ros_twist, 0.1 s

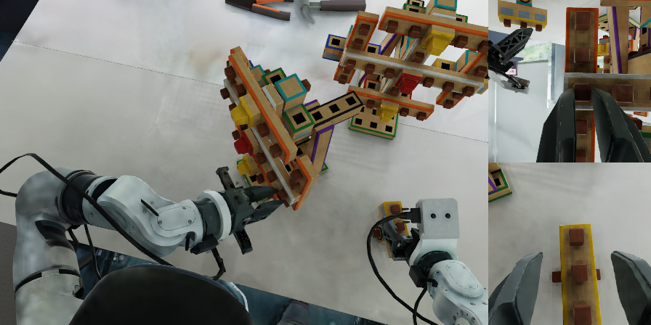R 287 -260 91, 70 17 -69, 24 -97 0, 55. L 244 -40 194, 55 -68 -49, 78 63 0, 13. Camera 90 -33 687, 37 9 -92, 24 -97 0

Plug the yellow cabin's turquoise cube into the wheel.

right_twist: {linear: {x: 0.032, y: 0.025, z: -0.049}, angular: {x: -0.01, y: 0.17, z: 0.16}}
right_gripper: {position: 0.056}
left_twist: {linear: {x: 0.000, y: 0.000, z: 0.000}, angular: {x: 0.00, y: 0.00, z: 0.00}}
left_gripper: {position: 0.000}
